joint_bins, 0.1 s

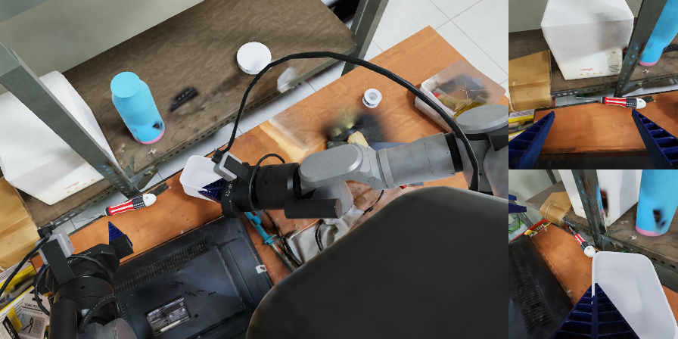R joints -36 -47 69 -95 24 13 -2, 413 -23 96, 61 65 -46, 63 -74 -22, 2. L joints 3 8 0 -120 13 53 97, 445 216 162, 82 -13 -56, -17 -99 -2, 103. Camera 146 29 922, 28 -20 -94, -58 -82 0

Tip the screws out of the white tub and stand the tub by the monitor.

131 134 129 132 138 137 121 0 128 128 128 128 128 128 128 255
